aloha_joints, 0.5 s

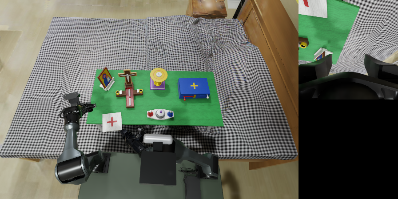R joints 83 137 -60 43 -50 78, 192 184 276, 63 65 -42, 29 30 91, 34. L joints 21 68 -42 2 38 0, 263 399 461, 50 19 -85, -34 94 1, 65. Camera -138 21 1347, 47 1 -88, 5 -100 2
[0.362, 1.179, -0.726, 0.035, 0.666, -0.001, 0.76, 1.441, 2.393, -1.052, 0.755, -0.881, 1.364, 0.39]

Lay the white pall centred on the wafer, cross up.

[0.362, 1.179, -0.726, 0.035, 0.666, -0.001, 0.77, 1.401, 2.420, -1.127, 0.747, -0.830, 1.337, 0.38]
